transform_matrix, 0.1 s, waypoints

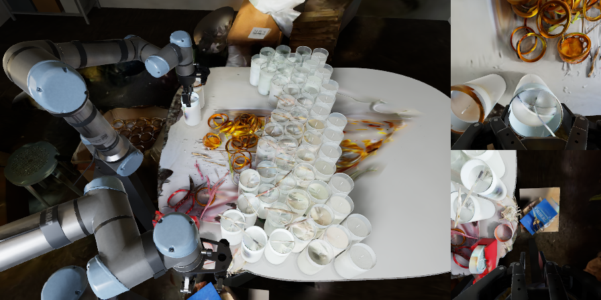R 362 -283 262, 0 0 -100, -21 -98 0, 26. L 373 465 156, 0 0 -100, -21 -98 0, 82. Camera 428 -445 1040, 7 57 -82, 99 -12 0
right matrix: 0.977 -0.213 0.004 0.362 -0.213 -0.977 0.002 -0.283 0.003 -0.003 -1.000 0.262; gripper: 0.026
left matrix: 0.978 -0.210 0.004 0.373 -0.210 -0.978 0.002 0.465 0.004 -0.002 -1.000 0.156; gripper: 0.082

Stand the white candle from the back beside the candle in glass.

right matrix: 0.977 -0.212 0.004 0.361 -0.212 -0.977 0.002 -0.284 0.003 -0.003 -1.000 0.262; gripper: 0.027
left matrix: 0.978 -0.209 0.004 0.372 -0.209 -0.978 -0.010 0.464 0.006 0.009 -1.000 0.139; gripper: 0.063
